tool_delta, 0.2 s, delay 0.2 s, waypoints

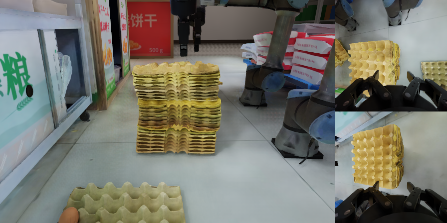R 132 89 1113, -1 90 -43, 6 43 90, 87. L 51 72 790, 4 97 25, -4 26 -97, 87. Camera 453, 0 33 94, 100 0 0

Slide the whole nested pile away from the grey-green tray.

R484514494500500500501 L514518495500499501501
